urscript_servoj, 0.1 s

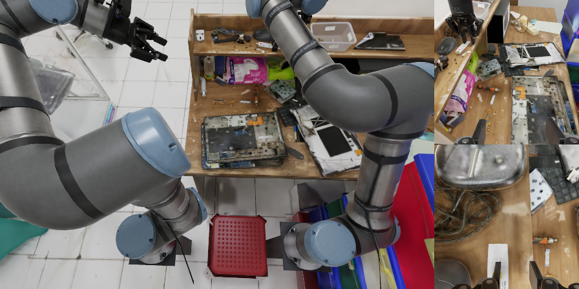R joints -72 -124 -58 -88 90 112, 736 -170 248, 1 0 -100, -100 8 -1, 33. L joints -57 -92 -85 -121 44 125, 517 218 412, 12 -78 -62, -99 -15 0, 66. Camera -44 33 908, 44 2 -90, 3 -100 -1
servoj([-1.2531, -2.1649, -1.0105, -1.5328, 1.5717, 1.9595]) # right
rq_move(159) # right
servoj([-0.9977, -1.5997, -1.4870, -2.1083, 0.7725, 2.1901]) # left
rq_move(63) # left

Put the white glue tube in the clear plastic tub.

servoj([-1.2168, -2.2237, -0.8831, -1.6013, 1.5710, 1.9963]) # right
rq_move(161) # right
rq_move(64) # left
